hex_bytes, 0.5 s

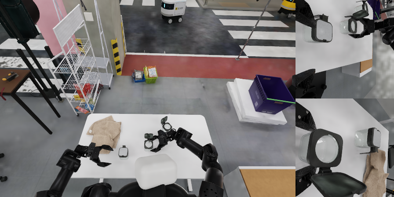R 41 1217 526, -76 64 -12, -16 0 99, 76. L -236 1118 396, 87 50 0, 0 0 -100, 92. Camera 1251, 1 75 66, 100 -2 0

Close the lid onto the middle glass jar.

7D97C16D47457FB885018800800800800800800023
